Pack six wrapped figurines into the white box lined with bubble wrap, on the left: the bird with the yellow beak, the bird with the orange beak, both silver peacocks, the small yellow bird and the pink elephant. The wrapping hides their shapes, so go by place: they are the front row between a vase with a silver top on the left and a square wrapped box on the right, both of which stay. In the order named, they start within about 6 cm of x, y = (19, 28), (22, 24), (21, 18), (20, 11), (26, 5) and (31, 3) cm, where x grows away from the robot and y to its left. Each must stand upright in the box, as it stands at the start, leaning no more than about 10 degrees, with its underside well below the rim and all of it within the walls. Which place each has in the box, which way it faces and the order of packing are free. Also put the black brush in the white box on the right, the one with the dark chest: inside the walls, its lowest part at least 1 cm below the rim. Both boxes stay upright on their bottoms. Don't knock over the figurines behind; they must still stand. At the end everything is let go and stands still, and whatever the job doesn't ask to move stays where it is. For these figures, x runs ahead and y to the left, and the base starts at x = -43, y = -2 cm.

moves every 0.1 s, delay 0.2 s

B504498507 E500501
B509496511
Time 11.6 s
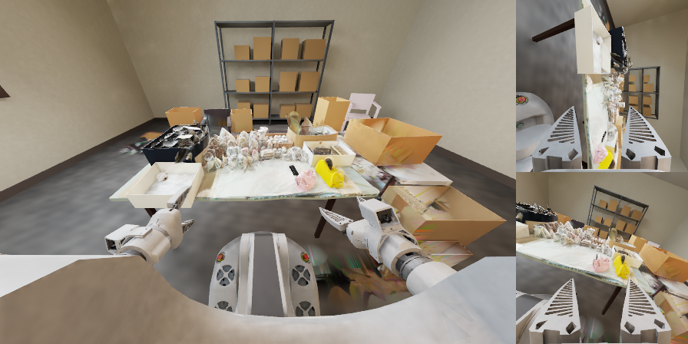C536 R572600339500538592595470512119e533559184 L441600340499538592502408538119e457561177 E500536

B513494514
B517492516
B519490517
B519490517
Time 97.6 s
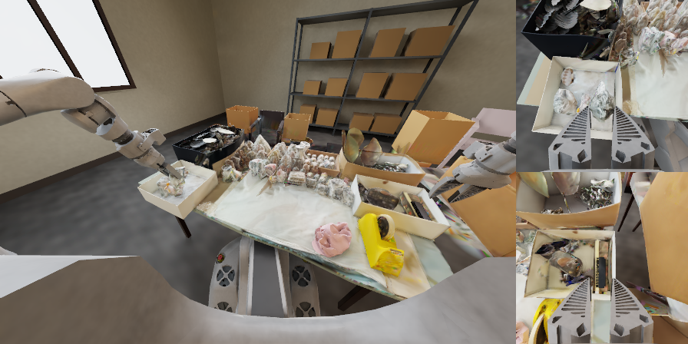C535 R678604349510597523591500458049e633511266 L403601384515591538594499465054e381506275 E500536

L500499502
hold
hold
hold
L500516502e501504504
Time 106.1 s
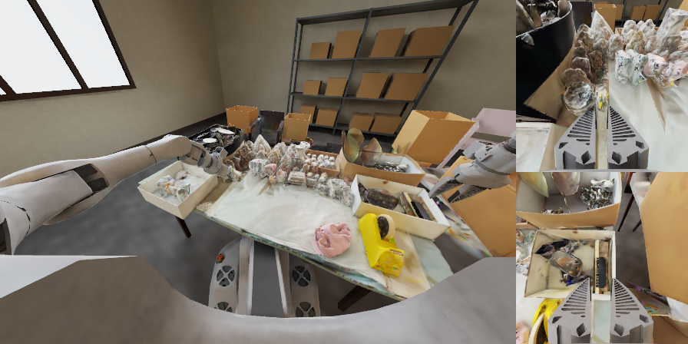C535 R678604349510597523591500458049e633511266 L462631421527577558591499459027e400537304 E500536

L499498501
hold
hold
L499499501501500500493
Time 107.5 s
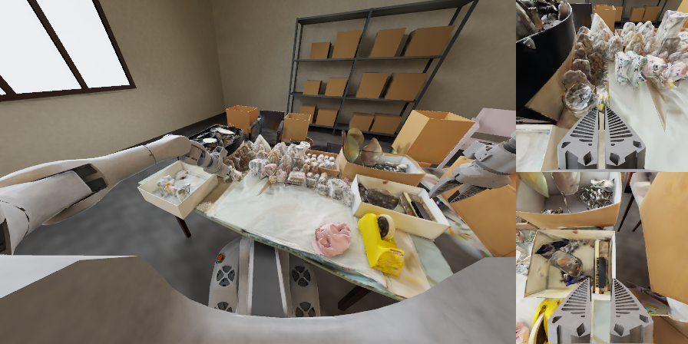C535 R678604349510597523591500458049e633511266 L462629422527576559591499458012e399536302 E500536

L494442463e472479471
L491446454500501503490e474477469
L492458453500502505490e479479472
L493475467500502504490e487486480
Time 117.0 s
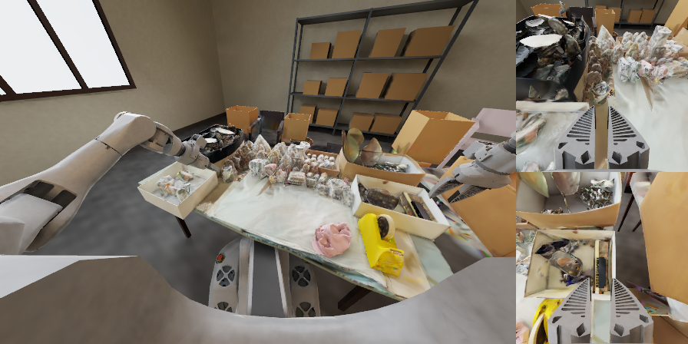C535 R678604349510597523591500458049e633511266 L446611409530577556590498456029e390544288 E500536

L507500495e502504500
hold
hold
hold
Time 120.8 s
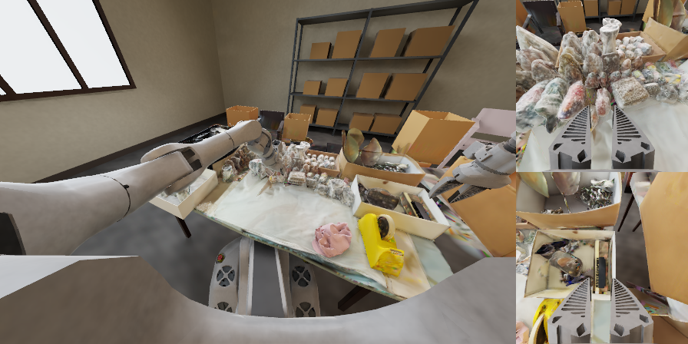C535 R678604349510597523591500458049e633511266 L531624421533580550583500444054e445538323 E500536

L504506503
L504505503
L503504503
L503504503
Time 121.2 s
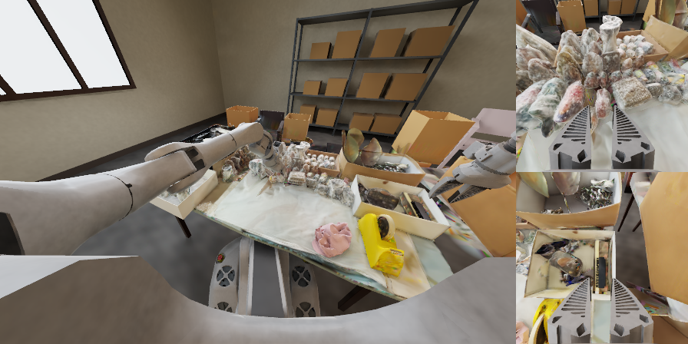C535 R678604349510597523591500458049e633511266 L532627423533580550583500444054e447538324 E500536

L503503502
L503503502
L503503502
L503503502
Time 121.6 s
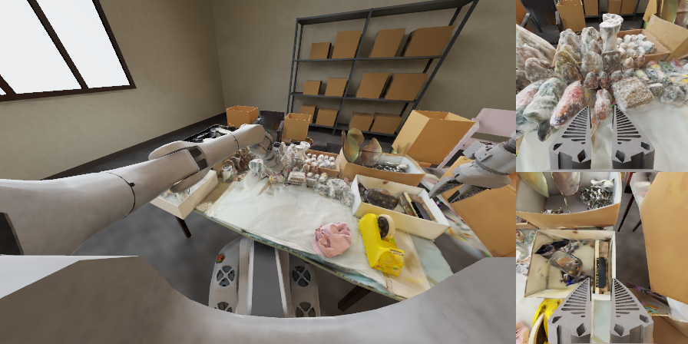C535 R678604349510597523591500458049e633511266 L533629424534580550583500444054e450537324 E500536

L503503502
L502503502
L503503502
L503504502
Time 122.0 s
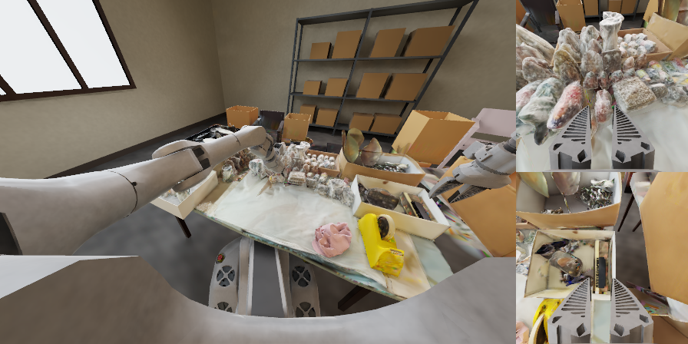C535 R678604349510597523591500458049e633511266 L534630425534580550583500444054e452536324 E500536

L503503502
L503503502
L502502501
hold
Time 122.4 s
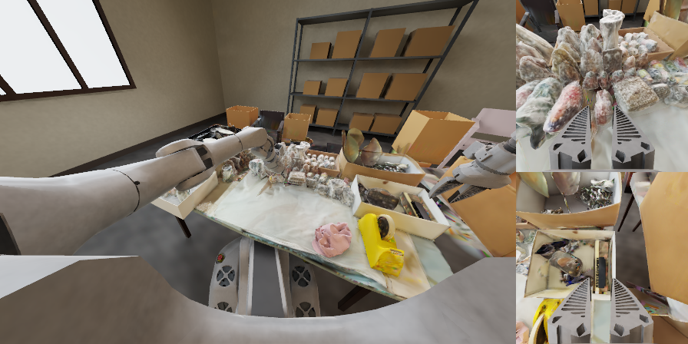C535 R678604349510597523591500458049e633511266 L534631426533580550583500444054e454536324 E500536

hold
hold
L501500499500500500493
L501499499500499500493
L501499499500499500485
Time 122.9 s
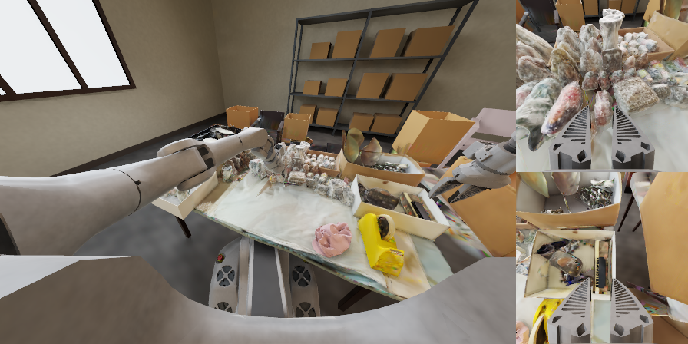C535 R678604349510597523591500458049e633511266 L534632426534580550583500444052e455535324 E500536

L501501498499500500485
L500501498499500500485
L500501498499500500485
L500501498500500500485
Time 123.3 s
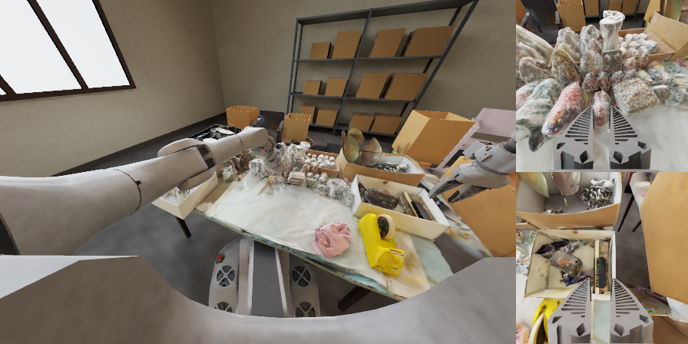C535 R678604349510597523591500458049e633511266 L535631427533580550583500445037e455535324 E500536

L500501499500500500493
L499501499499500500493
L498498498499499500493e498499500
L496491493498498499490e489502500
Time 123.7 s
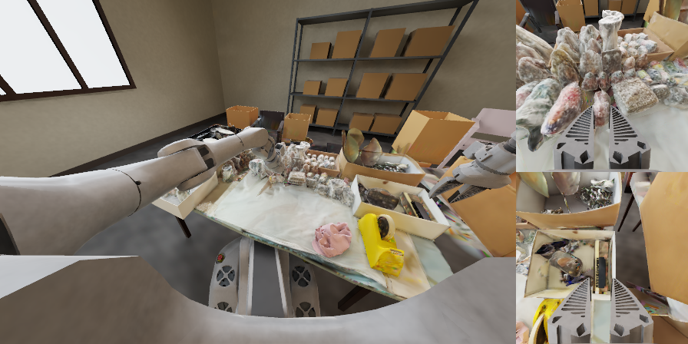C535 R678604349510597523591500458049e633511266 L535631426534580550583500444036e454535324 E500536

L493480488496497498490e479503500
L487470484496497498490e471504499
L482461480497498498490e464506497
L473455481500500500490e461506495
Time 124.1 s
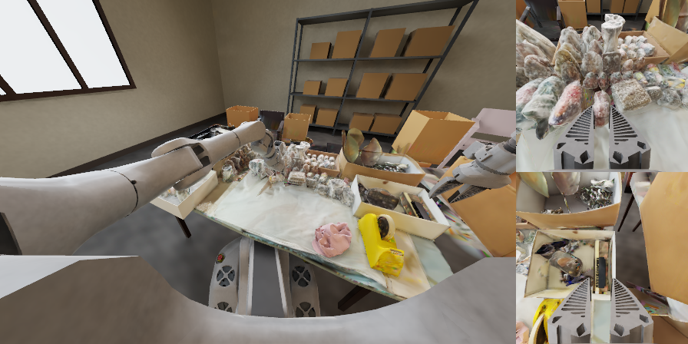C535 R678604349510597523591500458049e633511266 L533623421534581547585494448036e447536324 E500536

L467453483503502502490e462505493
L466456486505503503490e467503493
L470464490505503504490e474502493
L479478494504502503490e485501495
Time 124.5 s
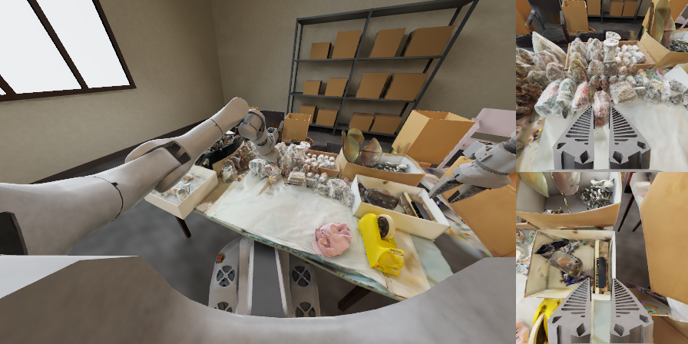C535 R678604349510597523591500458049e633511266 L524606414535581548584495446036e435538322 E500536

L491491498e493501498
L496498500
L499499500
hold
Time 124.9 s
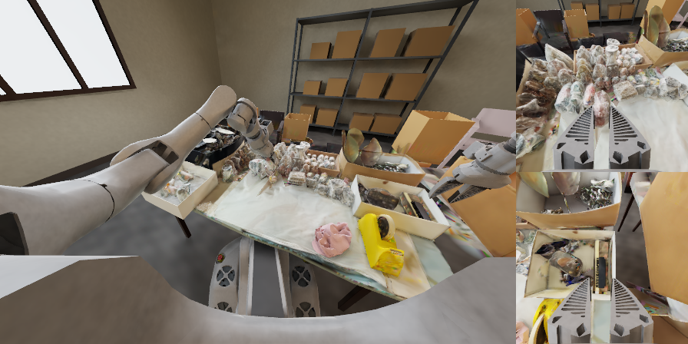C535 R678604349510597523591500458049e633511266 L517598412534580550583500444036e429538321 E500536

hold
hold
L493500501e496500499
L477504503499498498490e484503493
L455509504498496496490e468507486
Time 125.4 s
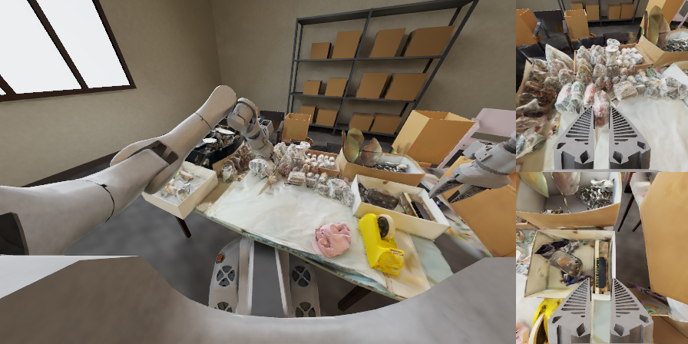C535 R678604349510597523591500458049e633511266 L517598412534580550583500444035e428538320 E500536

L432512504498493495490e454509476
L415512500499492496490e445508466
L405510494499493497490e442503458
L400508487500494499490e443496451
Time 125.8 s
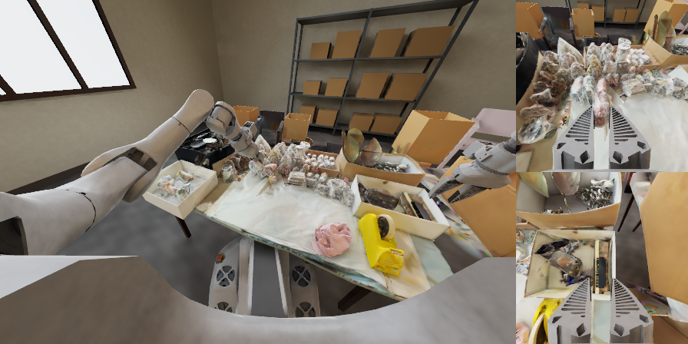C535 R678604349510597523591500458049e633511266 L494600413536578551586492450035e412540311 E500536

L401504479501495502490e447489447
L409500473501496505490e455482447
L423497469501498506490e464477451
L439495470500499506490e474476458
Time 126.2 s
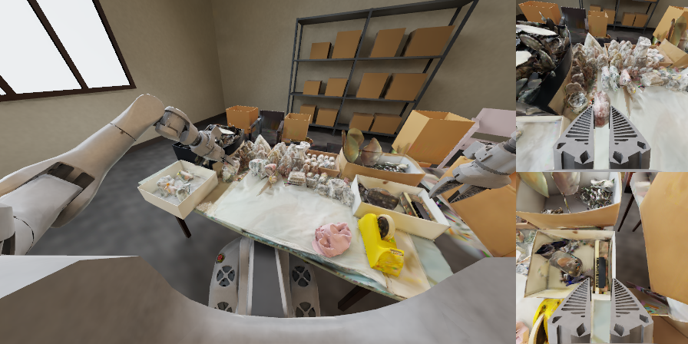C535 R678604349510597523591500458049e633511266 L461600407534577553589492455035e393538295 E500536

L455497475500500506490e483479469
L475498485500501504490e491486482
L489500494e497494493
L497499500
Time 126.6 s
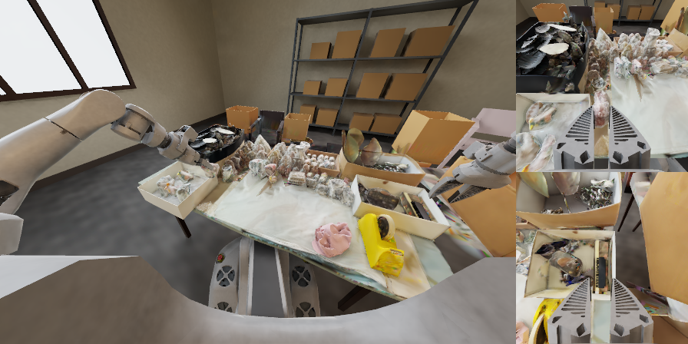C535 R678604349510597523591500458049e633511266 L438598396527580554589499455035e383530279 E500536

hold
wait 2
L498500504e501500501
L492500511500498499490e501499504
L485499521501497498490e502498507
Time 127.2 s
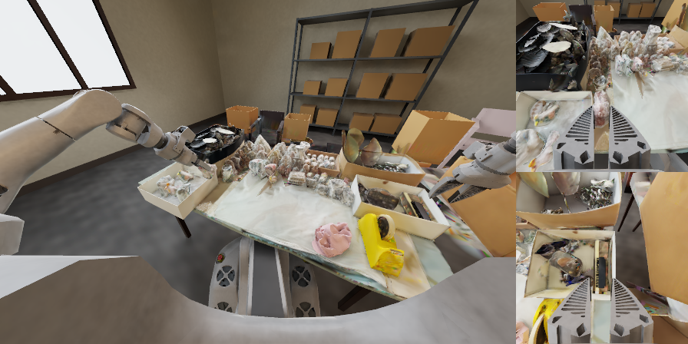C535 R678604349510597523591500458049e633511266 L437598395527580554589500455035e382529278 E500536

L477497530502497497490e503496508
L472498532502497497490e503494510
L466497532502497498490e504493511
L461497530502497499490e504492512
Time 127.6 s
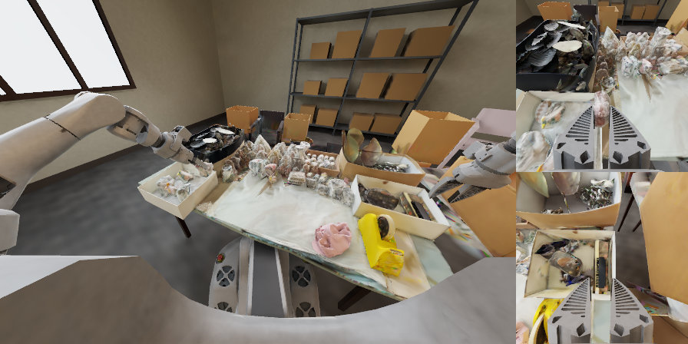C535 R678604349510597523591500458049e633511266 L429600403527579555591498458035e383528281 E500536

L461498525e504492512
L462498520501499501490e504492511
L466498514500500502490e504492510
L475497509500500502490e503494508
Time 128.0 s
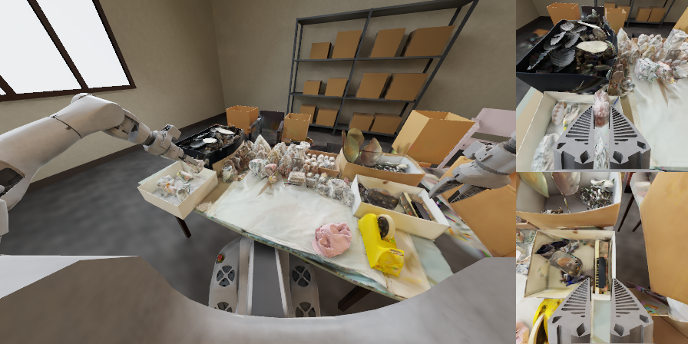C535 R678604349510597523591500458049e633511266 L413602413525579556592498461035e385525285 E500536

L485496506e502496505
L495498503e501498503
L499498502
hold
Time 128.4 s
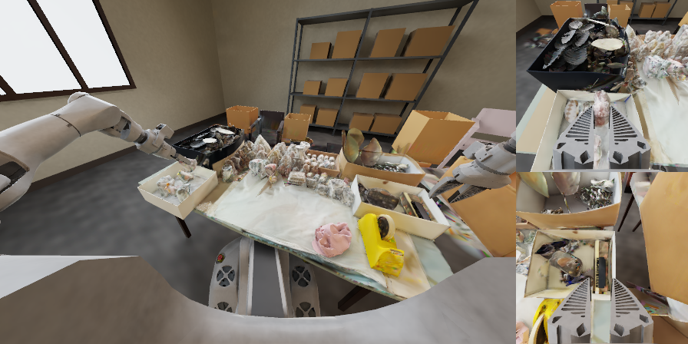C535 R678604349510597523591500458049e633511266 L404602416523580556592500461035e386524287 E500536

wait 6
L500516501e502506503
L501551503500501499490e504520505
L501581499e507531505
L501573494e506528503
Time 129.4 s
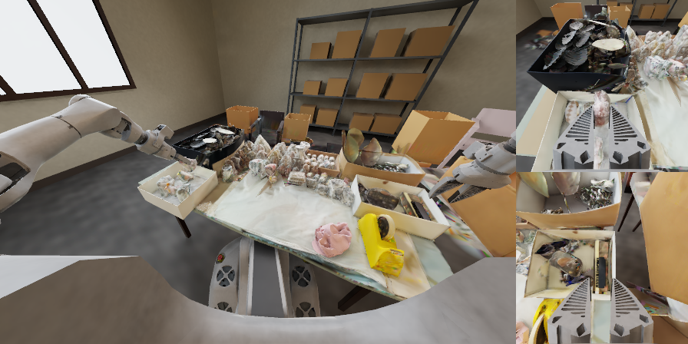C535 R678604349510597523591500458049e633511266 L404606417524579556592500461035e386525288 E500536

L501538494e503515500
L500512498
L499502501
hold
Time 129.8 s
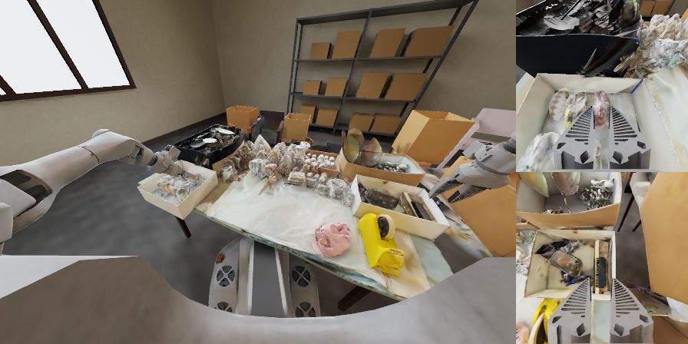C535 R678604349510597523591500458049e633511266 L404627416525579555592499460035e388533289 E500536

hold
hold
L499500500501500500518
L499500500500500500518
L500501499500500500513
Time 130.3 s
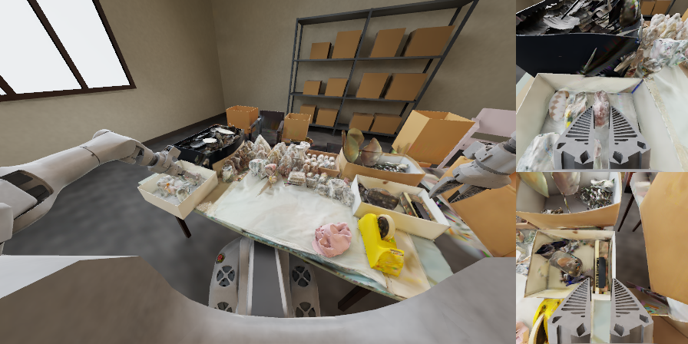C535 R678604349510597523591500458049e633511266 L404627416525579556592499460037e388533289 E500536

hold
hold
hold
L499481499e497492498
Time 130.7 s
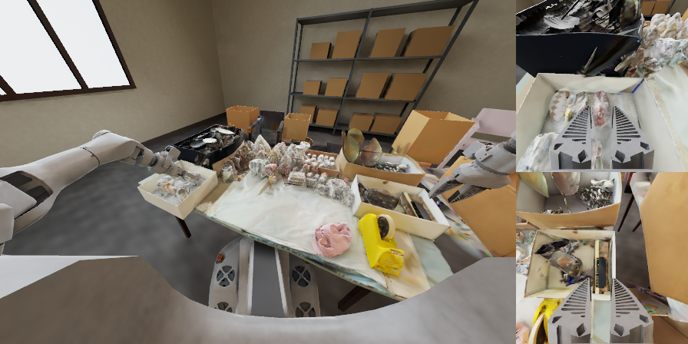C535 R678604349510597523591500458049e633511266 L404627416525579556592500460051e387533289 E500536

L498449495e492479492
L496440493e491475490
L497466496e496486495
L499491498
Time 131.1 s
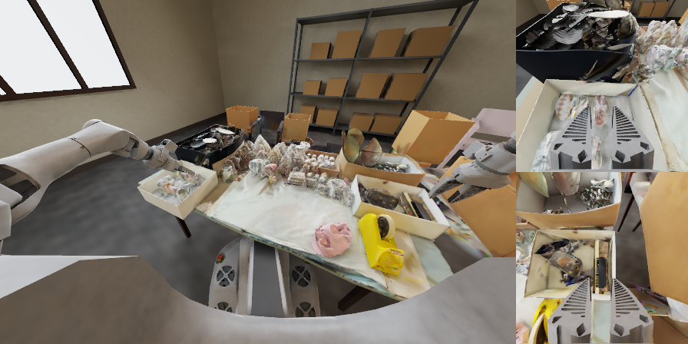C535 R678604349510597523591500458049e633511266 L404616415525579556592499460051e386530287 E500536

hold
hold
hold
L510501500499500499500e502501504
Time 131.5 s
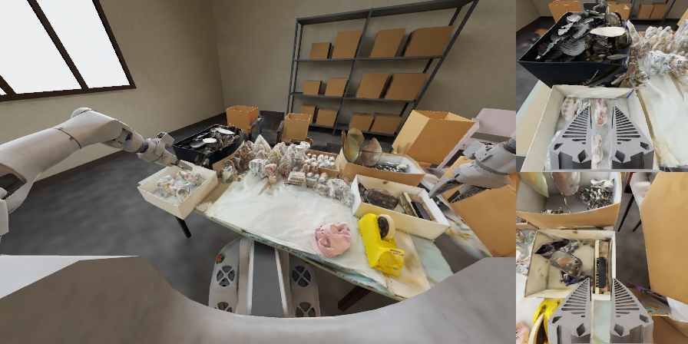C535 R678604349510597523591500458049e633511266 L403610414525579556592500460051e385527286 E500536

L535501502498501498500e505506508
L564500502498503498500e508513512
L583500496498504498500e510517514
L584504486497506499500e511519513
L570503482497506501500e510517511
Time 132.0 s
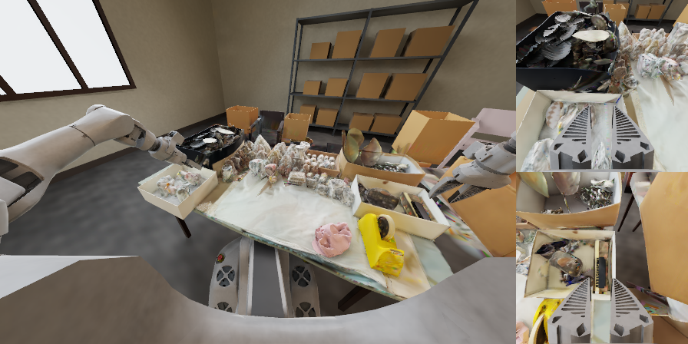C535 R678604349510597523591500458049e633511266 L420610415527579554591497459051e387529289 E500536

L546502486498505501500e507512507
L520502493e503506503
L504502498
hold
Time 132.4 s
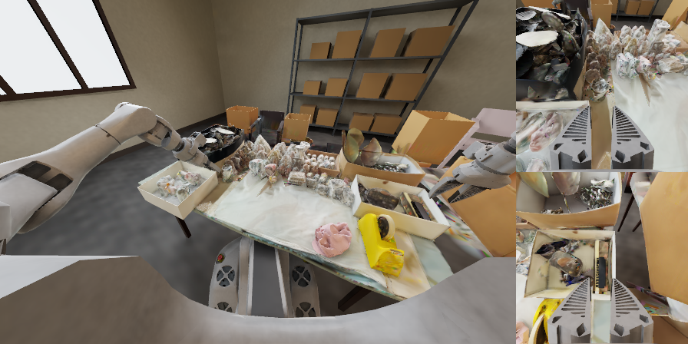C535 R678604349510597523591500458049e633511266 L444610409531581550588495453051e390535293 E500536

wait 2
L506502503e503503504
L526506508499500498500e512507514
L553512513498501495500e523511526
L579514515497503495500e536513537
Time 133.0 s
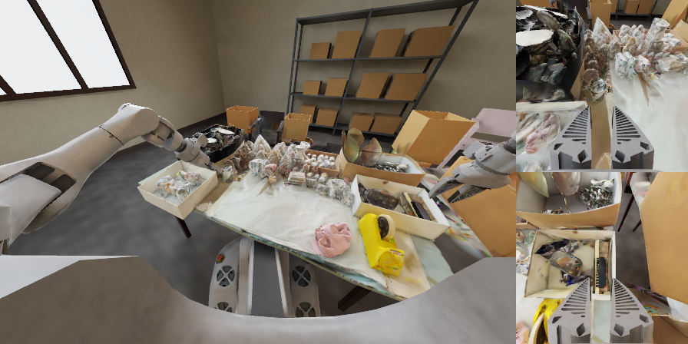C535 R678604349510597523591500458049e633511266 L446611410531581549588495453051e392536295 E500536

L597510515497505496500e547510543
L608506509497507497500e554505543
L606502503498507498500e556500538
L594498498499507500500e553496530
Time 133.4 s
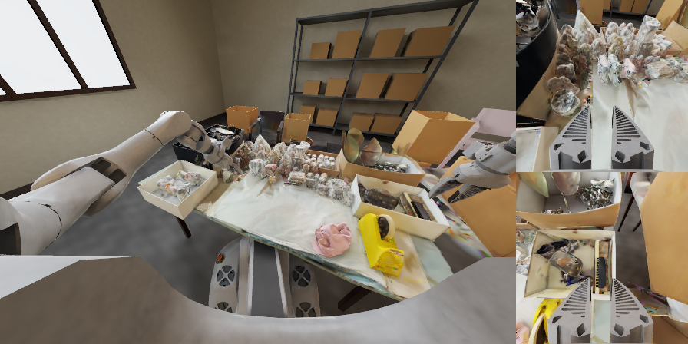C535 R678604349510597523591500458049e633511266 L477619414536582544586489450051e407540308 E500536

L575494496500506501500e545494522
L549494496500504501500e529494513
L521496498e512497505
L505498500
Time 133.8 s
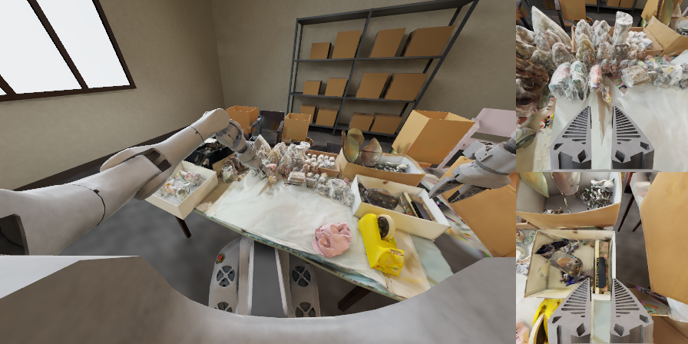C535 R678604349510597523591500458049e633511266 L509619413538583539582489443051e425540319 E500536

hold
hold
hold
hold
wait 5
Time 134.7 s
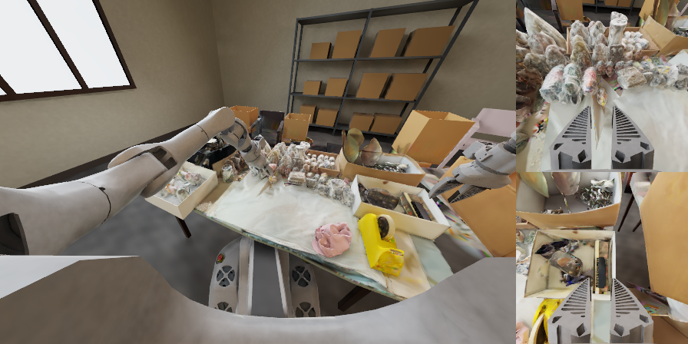C535 R678604349510597523591500458049e633511266 L512619413539584539581490442051e429539320 E500536

L503504503501499500494
L505509506501499499494
L506513506500498499500
L506512505e506493504
L507512505500498500500e507491504
L503505511501497500500
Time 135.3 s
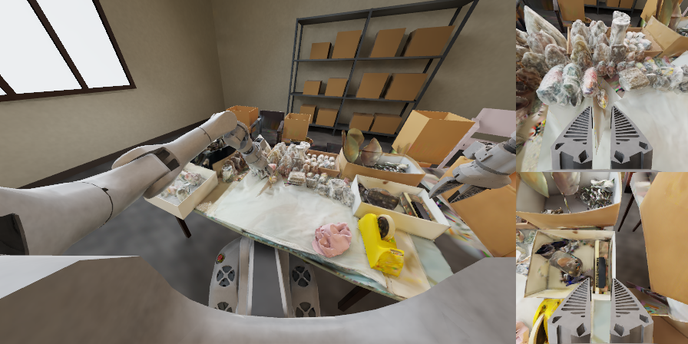C535 R678604349510597523591500458049e633511266 L514623414538583540582489443045e430539321 E500536

L504506509
L506507506
L505504505
L505504504
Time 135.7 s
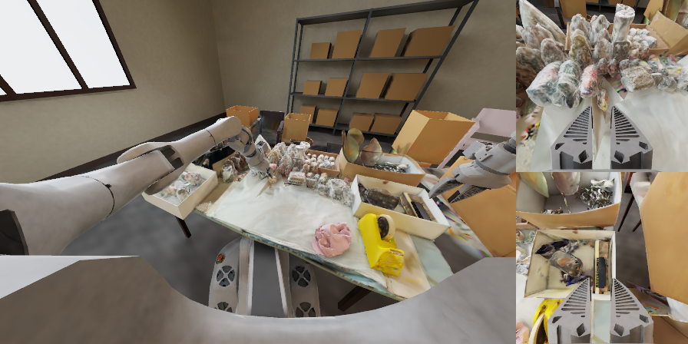C535 R678604349510597523591500458049e633511266 L516627417537584540583490445045e433537322 E500536

L504505504
L504505504
L504504504
L504504503
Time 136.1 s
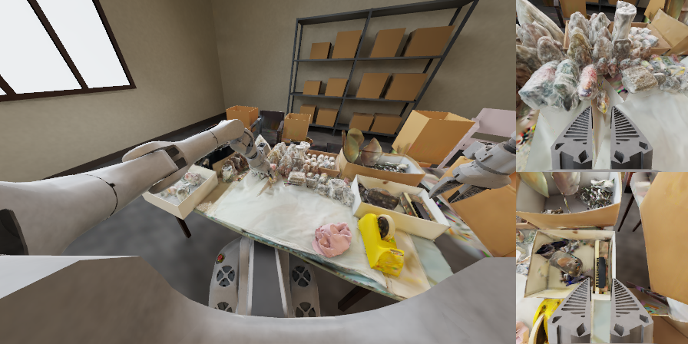C535 R678604349510597523591500458049e633511266 L517629418537584540583490445045e436537323 E500536

L504504503
L503503503e502495502
L503502503e502494502
L503500504
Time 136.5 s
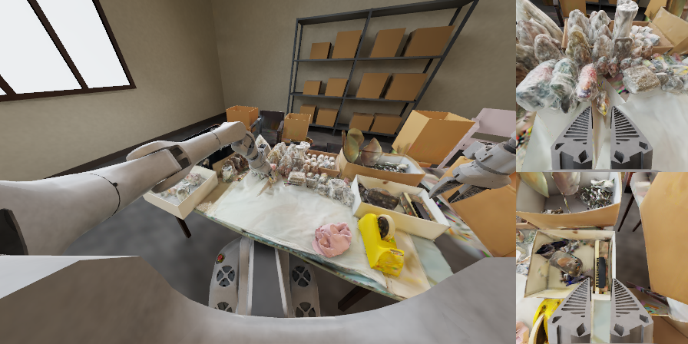C535 R678604349510597523591500458049e633511266 L518632419537584540583490445045e438536323 E500536

L504502503
L505503502
L503503503
L503503503
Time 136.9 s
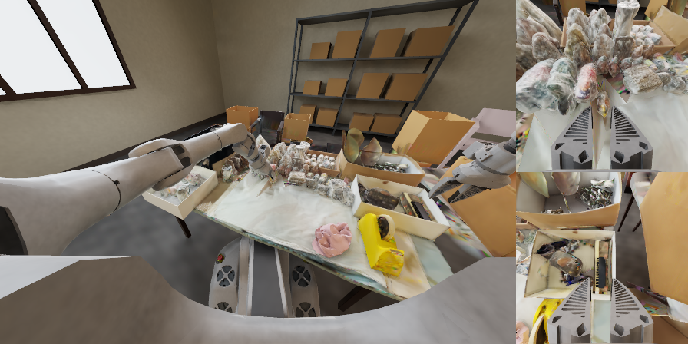C535 R678604349510597523591500458049e633511266 L519633420537584540583489445045e440535324 E500536

L503503503
L503502503
L503502503
L503501502
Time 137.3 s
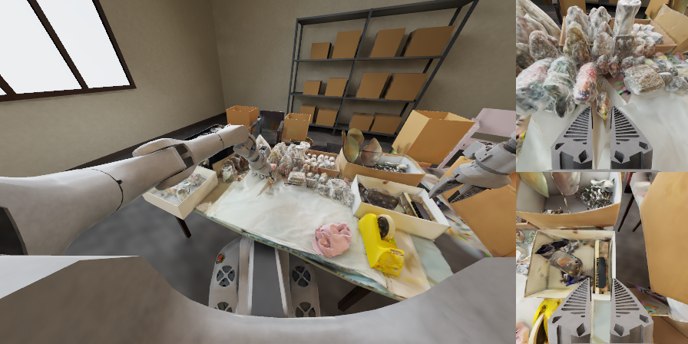C535 R678604349510597523591500458049e633511266 L519635421537584540583489445045e442535324 E500536

L502500501
hold
hold
hold
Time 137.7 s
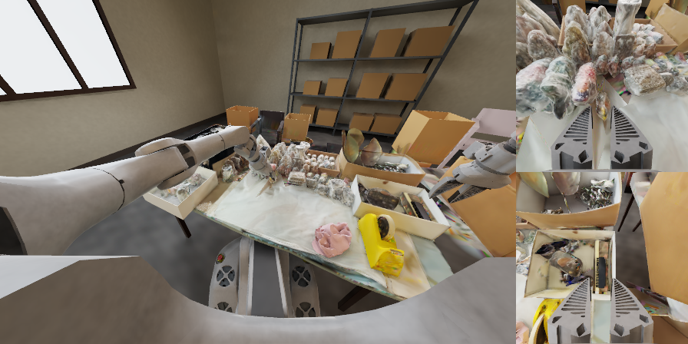C535 R678604349510597523591500458049e633511266 L520635421537583541583489445045e443535324 E500536

hold
L500500500501499500493
L500500500501499500493
L500501499500500499485
L500499500500500499485
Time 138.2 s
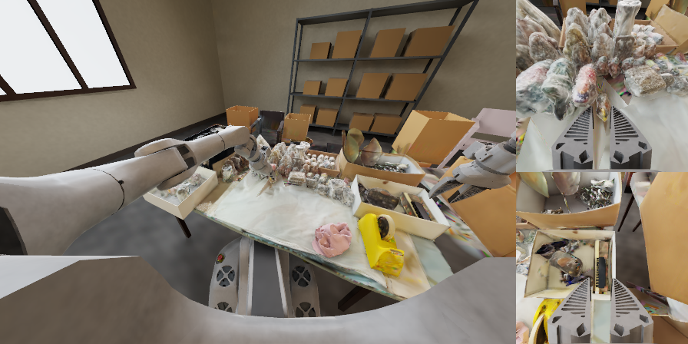C535 R678604349510597523591500458049e633511266 L520635422537583541583490445040e443535324 E500536

L499500500500500500485
L500500500500500500485
L500500500500500500485
L501500500500500500493
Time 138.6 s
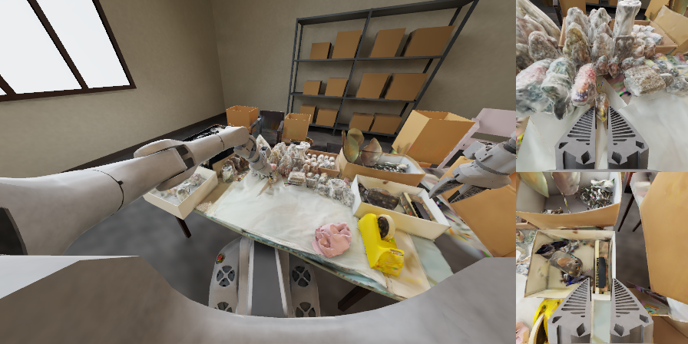C535 R678604349510597523591500458049e633511266 L520635422538583541583489445027e442535324 E500536

L499496498499499500493e498500500
L496488493498498499493e488500498
L491477485497497498490e475502496
L481467481496498498490e465502493
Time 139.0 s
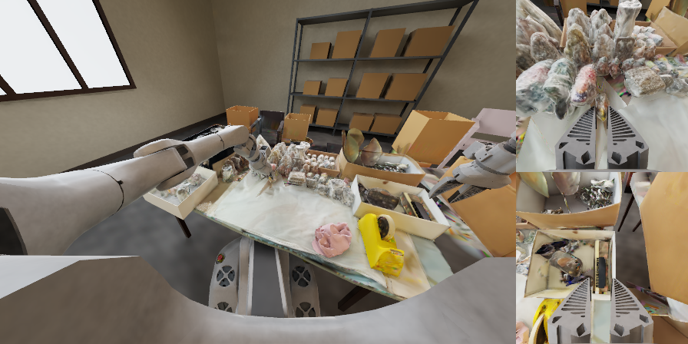C535 R678604349510597523591500458049e633511266 L520633421538583541584489447026e441535324 E500536

L472460478e461502490
L467457476500501502490e460502487
L464459477502502503490e463501486
L467467482503503504490e470500487
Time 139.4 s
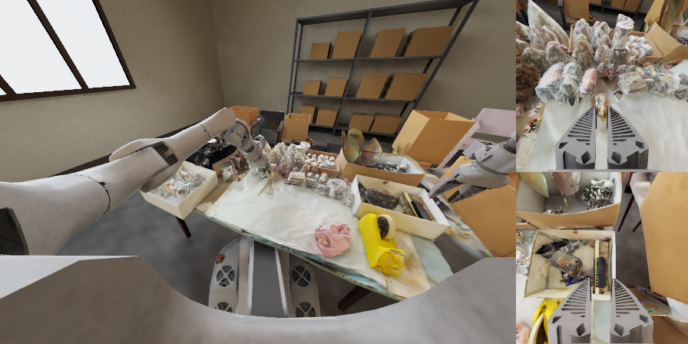C535 R678604349510597523591500458049e633511266 L514617414539583539584484449026e429536321 E500536

L476481489503503504490e482500491
L489494495e492501496
L497500497
L499501499
